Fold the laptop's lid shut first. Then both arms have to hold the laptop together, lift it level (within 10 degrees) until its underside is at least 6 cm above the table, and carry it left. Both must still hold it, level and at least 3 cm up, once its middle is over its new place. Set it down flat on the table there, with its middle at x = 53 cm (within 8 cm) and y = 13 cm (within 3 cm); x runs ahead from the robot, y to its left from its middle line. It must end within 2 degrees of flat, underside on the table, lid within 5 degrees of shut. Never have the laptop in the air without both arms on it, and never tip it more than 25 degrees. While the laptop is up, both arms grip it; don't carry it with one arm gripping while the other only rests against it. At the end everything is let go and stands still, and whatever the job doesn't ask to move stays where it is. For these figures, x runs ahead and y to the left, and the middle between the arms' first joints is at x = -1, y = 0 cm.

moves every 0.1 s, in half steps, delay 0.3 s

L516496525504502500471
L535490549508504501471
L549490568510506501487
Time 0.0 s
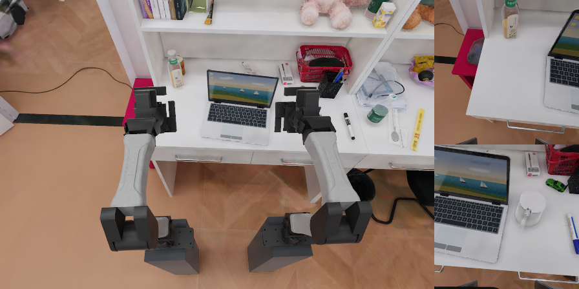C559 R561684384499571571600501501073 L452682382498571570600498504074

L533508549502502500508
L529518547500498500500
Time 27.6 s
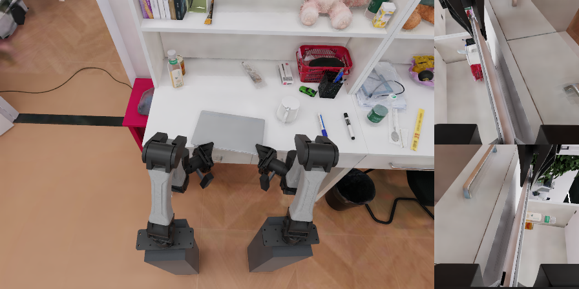C559 R540732385423521560482402511016 L495731389575526561471596495016

R423400530547500491490 L427380533543506492490
R444408528547500491490 L449386529544508496490
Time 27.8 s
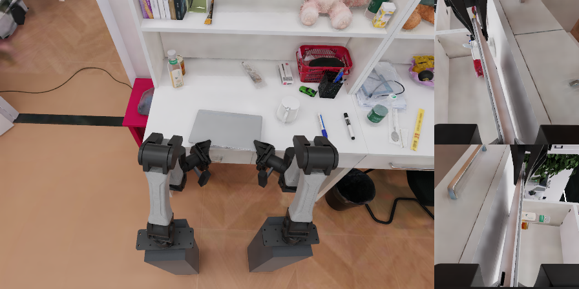C559 R537728388422518560485402511016 L492728390575523561475597493016

R444410526547502491490 L449388529546508500490
R436410526548502493490 L441390530548510501490
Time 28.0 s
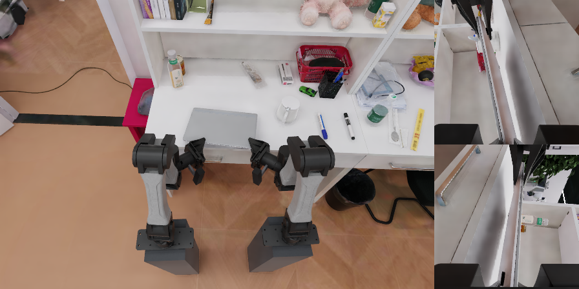C559 R531726389422518560485402511016 L486727391575521562479598492015

R440412528548502493490 L446392527548510501490
R441412530548502495490 L446400525547510506490
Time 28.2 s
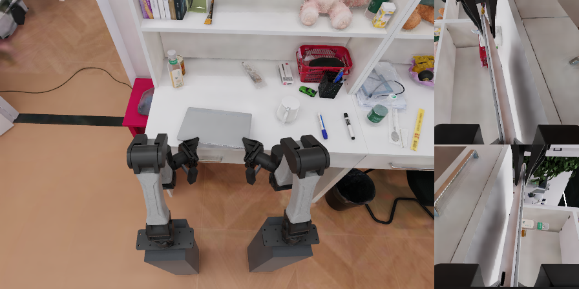C559 R525726389422519559485402511016 L481726392575519563482598492014

R444420528546502496490 L450408525543510508490
R444426526542502496490 L450416521539512508490
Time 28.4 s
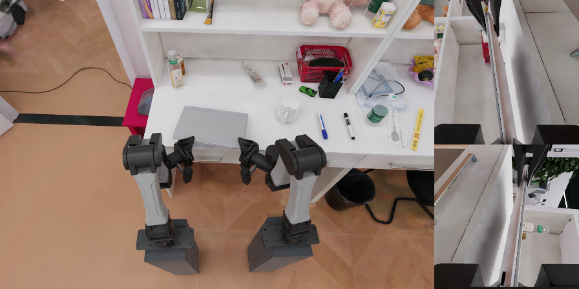C559 R520725389422519559484402510016 L475724392575516564484599493013

R462430524542502496490 L468418519541510510490
R468428523542502496490 L474416521542510514490
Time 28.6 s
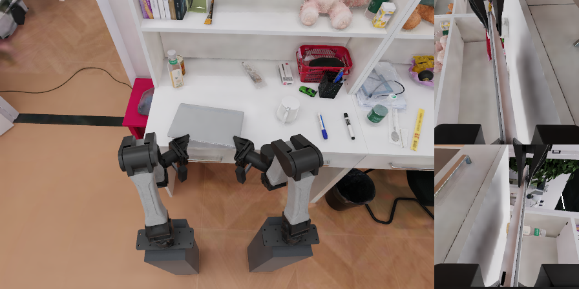C559 R515724390421517559484402508016 L470723393575514565486599495013

R470430523542504496490 L476418520542512514490
R466432523542504496490 L474420521542512514490
